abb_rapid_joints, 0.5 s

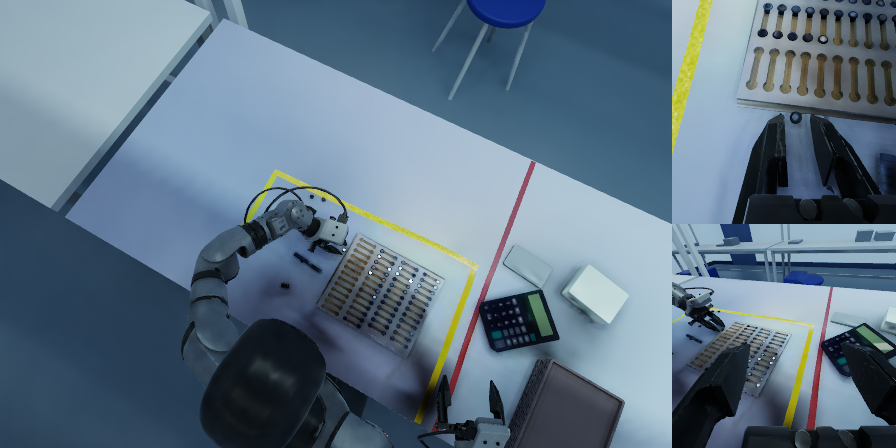R joints 15 -16 -71 -39 24 49 81, 168 -276 197, 88 40 -25, 39 -92 -7, 80. L joints -55 45 -58 33 -27 4 -54, 317 69 12, 8 -70 -71, -99 -12 1, 21. Camera 104 -38 964, 26 15 -95, 50 -87 0
T_ROB_R: MoveAbsJ [15.0,-15.7,-71.2,-38.9,24.2,48.7,80.6], vmax, fine, tool0;
T_ROB_R: g_MoveTo 79.8;
T_ROB_L: MoveAbsJ [-55.2,45.3,-58.3,33.0,-27.1,3.8,-53.9], vmax, fine, tool0;
T_ROB_L: g_MoveTo 21.4;

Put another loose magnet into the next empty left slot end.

T_ROB_L: MoveAbsJ [-55.2,45.3,-58.1,33.0,-27.0,3.8,-53.9], vmax, fine, tool0;
T_ROB_L: g_MoveTo 3.1;
